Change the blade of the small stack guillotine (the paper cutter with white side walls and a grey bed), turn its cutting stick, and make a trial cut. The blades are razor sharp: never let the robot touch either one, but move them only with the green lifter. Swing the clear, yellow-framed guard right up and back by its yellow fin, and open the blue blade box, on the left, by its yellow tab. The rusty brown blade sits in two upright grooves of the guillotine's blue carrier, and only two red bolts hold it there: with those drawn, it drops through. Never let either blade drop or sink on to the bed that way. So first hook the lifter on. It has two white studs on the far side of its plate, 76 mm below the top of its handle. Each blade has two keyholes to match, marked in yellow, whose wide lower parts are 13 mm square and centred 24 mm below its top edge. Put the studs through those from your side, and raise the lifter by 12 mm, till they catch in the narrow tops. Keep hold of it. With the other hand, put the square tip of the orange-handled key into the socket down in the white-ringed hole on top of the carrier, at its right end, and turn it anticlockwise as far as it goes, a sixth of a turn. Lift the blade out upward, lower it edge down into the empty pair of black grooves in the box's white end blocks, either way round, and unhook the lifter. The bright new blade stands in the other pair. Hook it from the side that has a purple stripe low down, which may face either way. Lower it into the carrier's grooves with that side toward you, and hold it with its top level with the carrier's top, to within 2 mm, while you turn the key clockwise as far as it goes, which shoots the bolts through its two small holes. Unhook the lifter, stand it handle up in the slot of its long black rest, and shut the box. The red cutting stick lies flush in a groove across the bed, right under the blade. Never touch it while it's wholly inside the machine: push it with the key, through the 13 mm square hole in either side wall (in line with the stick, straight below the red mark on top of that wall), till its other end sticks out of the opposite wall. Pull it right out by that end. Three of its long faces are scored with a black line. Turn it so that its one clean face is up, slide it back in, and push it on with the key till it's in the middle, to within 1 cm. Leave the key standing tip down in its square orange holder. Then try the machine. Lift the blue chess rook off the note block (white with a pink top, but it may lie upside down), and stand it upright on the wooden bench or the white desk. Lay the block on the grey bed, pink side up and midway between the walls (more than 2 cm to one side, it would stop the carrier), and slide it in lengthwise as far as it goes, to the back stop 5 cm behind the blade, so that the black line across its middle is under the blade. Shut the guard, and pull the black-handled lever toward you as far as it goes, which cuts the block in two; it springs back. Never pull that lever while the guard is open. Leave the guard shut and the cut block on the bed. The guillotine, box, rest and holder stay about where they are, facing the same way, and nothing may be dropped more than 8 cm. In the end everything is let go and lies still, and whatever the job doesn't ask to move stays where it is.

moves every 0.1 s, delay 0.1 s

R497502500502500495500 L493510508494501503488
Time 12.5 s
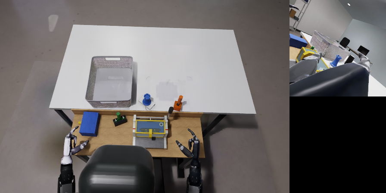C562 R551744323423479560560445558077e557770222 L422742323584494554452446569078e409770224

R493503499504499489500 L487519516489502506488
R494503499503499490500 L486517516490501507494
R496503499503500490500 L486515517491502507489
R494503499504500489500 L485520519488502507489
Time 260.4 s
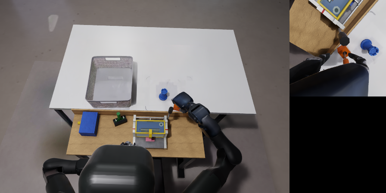C562 R546738363496600508438491578040e595719294 L478777322498552586600500502056e389752284

done
